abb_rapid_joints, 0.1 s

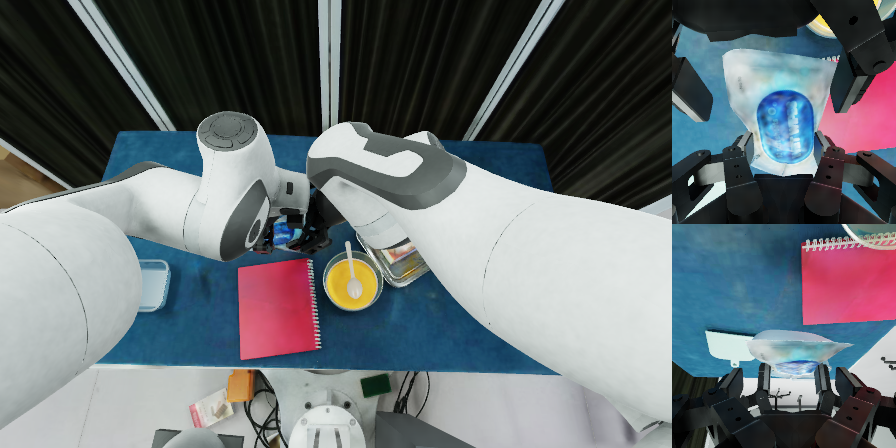R joints 8 13 19 -129 64 138 13, 457 104 176, -9 69 -72, -99 -13 0, 85. L joints 0 -1 -12 -145 -1 143 29, 445 147 153, -1 -1 -100, -100 -6 1, 52. Camera 192 13 832, 38 0 -92, 8 -100 3
T_ROB_R: MoveAbsJ [8.5,13.0,19.4,-129.3,64.1,137.9,13.0], vmax, fine, tool0;
T_ROB_R: g_MoveTo 84.8;
T_ROB_L: MoveAbsJ [-0.1,-1.2,-12.5,-144.9,-1.3,143.3,29.4], vmax, fine, tool0;
T_ROB_L: g_MoveTo 51.5;

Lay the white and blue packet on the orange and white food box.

T_ROB_R: g_MoveTo 85.0;
T_ROB_L: MoveAbsJ [-0.2,-2.1,-12.5,-145.6,-0.9,143.4,29.3], vmax, fine, tool0;
T_ROB_L: g_MoveTo 36.0;
